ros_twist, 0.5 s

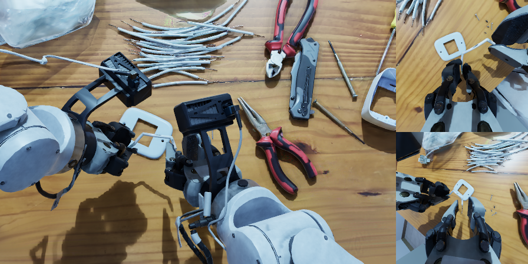R 348 22 94, 62 45 -64, 23 -89 -40, 21. L 352 97 70, 6 -42 -91, -73 -64 25, 2. Camera 216 2 902, 19 -1 -98, -7 -100 0

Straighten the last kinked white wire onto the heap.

right_twist: {linear: {x: 0.001, y: -0.002, z: -0.001}, angular: {x: 0.01, y: 0.02, z: 0.04}}
right_gripper: {position: 0.000}
left_twist: {linear: {x: 0.001, y: 0.000, z: 0.000}, angular: {x: 0.00, y: -0.03, z: -0.05}}
left_gripper: {position: 0.000}
